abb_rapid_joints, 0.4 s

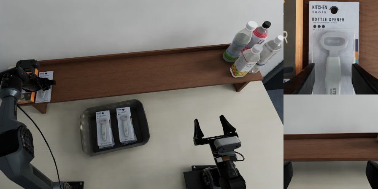R joints 4 2 0 2 4 0, 190 -290 242, 100 6 1, 6 -100 -3, 100. L joints 20 112 -93 -5 55 15, 458 403 162, 37 1 -93, 2 -100 -1, 46. Camera -3 9 902, 45 -7 -89, -11 -99 2
T_ROB_R: MoveAbsJ [3.9,1.6,0.1,1.6,3.6,-0.1], vmax, fine, tool0;
T_ROB_R: g_MoveTo 99.8;
T_ROB_L: MoveAbsJ [20.4,111.9,-92.6,-5.1,55.1,15.5], vmax, fine, tool0;
T_ROB_L: g_MoveTo 46.0;

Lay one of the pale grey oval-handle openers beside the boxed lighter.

T_ROB_L: MoveAbsJ [20.3,112.3,-91.8,-5.0,54.0,15.5], vmax, fine, tool0;
T_ROB_L: g_MoveTo 39.2;
